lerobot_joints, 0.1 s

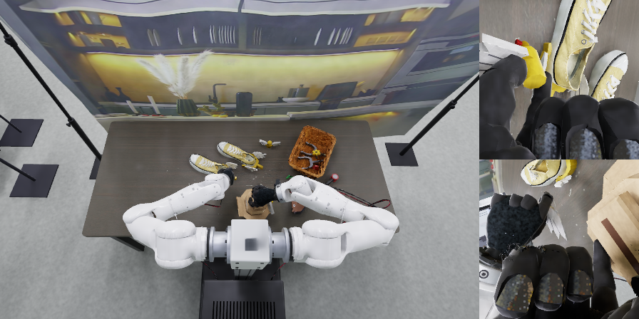R joints -61 -25 26 -122 -117 -26 -29, 280 -59 150, 26 10 -96, 14 -99 -7, 41, tips -6 -130 205, -1 -178 199, 2 -128 109, 15 -127 98, 24 -125 89. L joints 61 -47 -26 -118 83 -18 -58, 375 124 111, -3 46 -89, 83 -49 -28, 15, tips -8 147 188, -3 164 183, -18 123 105, -6 123 92, 0 126 80. Camera -151 42 1347, 47 -2 -88, 0 -100 2
{"right_j1.pos": -60.6, "right_j2.pos": -25.0, "right_j3.pos": 25.5, "right_j4.pos": -122.2, "right_j5.pos": -117.3, "right_j6.pos": -26.4, "right_j7.pos": -29.1, "right_grip.pos": 45, "right_thumb_x.pos": -5.6, "right_thumb_y.pos": -130.3, "right_thumb_z.pos": 205.4, "right_index_x.pos": -1.5, "right_index_y.pos": -177.9, "right_index_z.pos": 198.5, "right_middle_x.pos": 2.3, "right_middle_y.pos": -128.5, "right_middle_z.pos": 109.4, "right_ring_x.pos": 15.1, "right_ring_y.pos": -127.0, "right_ring_z.pos": 97.8, "right_little_x.pos": 24.4, "right_little_y.pos": -125.1, "right_little_z.pos": 89.5, "left_j1.pos": 61.0, "left_j2.pos": -47.0, "left_j3.pos": -26.3, "left_j4.pos": -118.2, "left_j5.pos": 82.7, "left_j6.pos": -18.4, "left_j7.pos": -58.3, "left_grip.pos": 17, "left_thumb_x.pos": -8.2, "left_thumb_y.pos": 146.9, "left_thumb_z.pos": 187.8, "left_index_x.pos": -3.2, "left_index_y.pos": 164.0, "left_index_z.pos": 182.6, "left_middle_x.pos": -18.1, "left_middle_y.pos": 122.7, "left_middle_z.pos": 104.8, "left_ring_x.pos": -6.0, "left_ring_y.pos": 122.8, "left_ring_z.pos": 92.5, "left_little_x.pos": -0.2, "left_little_y.pos": 125.9, "left_little_z.pos": 80.1}

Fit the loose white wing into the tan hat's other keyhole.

{"right_j1.pos": -63.5, "right_j2.pos": -21.0, "right_j3.pos": 27.6, "right_j4.pos": -124.7, "right_j5.pos": -113.7, "right_j6.pos": -20.8, "right_j7.pos": -25.0, "right_grip.pos": 0, "right_thumb_x.pos": -5.8, "right_thumb_y.pos": -130.3, "right_thumb_z.pos": 205.4, "right_index_x.pos": -1.6, "right_index_y.pos": -178.1, "right_index_z.pos": 198.6, "right_middle_x.pos": 2.3, "right_middle_y.pos": -128.5, "right_middle_z.pos": 109.4, "right_ring_x.pos": 15.1, "right_ring_y.pos": -127.0, "right_ring_z.pos": 97.8, "right_little_x.pos": 24.3, "right_little_y.pos": -125.1, "right_little_z.pos": 89.4, "left_j1.pos": 58.0, "left_j2.pos": -52.2, "left_j3.pos": -30.5, "left_j4.pos": -117.2, "left_j5.pos": 75.0, "left_j6.pos": -17.8, "left_j7.pos": -65.7, "left_grip.pos": 0, "left_thumb_x.pos": -8.2, "left_thumb_y.pos": 146.9, "left_thumb_z.pos": 187.8, "left_index_x.pos": -3.2, "left_index_y.pos": 164.0, "left_index_z.pos": 182.6, "left_middle_x.pos": -18.1, "left_middle_y.pos": 122.7, "left_middle_z.pos": 104.8, "left_ring_x.pos": -6.1, "left_ring_y.pos": 122.9, "left_ring_z.pos": 92.4, "left_little_x.pos": -0.3, "left_little_y.pos": 125.9, "left_little_z.pos": 80.1}
